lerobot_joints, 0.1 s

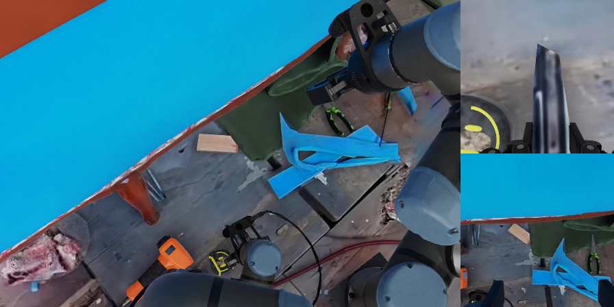R joints -74 -55 -112 -78 83 15, 374 -368 626, 46 -1 -89, -1 -100 0, 87. L joints -137 -140 -122 2 99 -41, 295 -143 25, 26 -3 -97, -10 -99 1, 36. Camera 153 0 1268, 30 -21 -93, -57 -82 0
{"right_j1.pos": -73.7, "right_j2.pos": -54.7, "right_j3.pos": -111.8, "right_j4.pos": -78.1, "right_j5.pos": 83.3, "right_j6.pos": 15.2, "right_grip.pos": 100, "left_j1.pos": -137.0, "left_j2.pos": -140.2, "left_j3.pos": -121.6, "left_j4.pos": 1.7, "left_j5.pos": 99.2, "left_j6.pos": -40.7, "left_grip.pos": 41}

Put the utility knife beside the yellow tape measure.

{"right_j1.pos": -73.7, "right_j2.pos": -54.7, "right_j3.pos": -111.8, "right_j4.pos": -78.1, "right_j5.pos": 83.3, "right_j6.pos": 15.2, "right_grip.pos": 100, "left_j1.pos": -137.1, "left_j2.pos": -140.7, "left_j3.pos": -121.3, "left_j4.pos": 2.0, "left_j5.pos": 99.1, "left_j6.pos": -40.7, "left_grip.pos": 0}
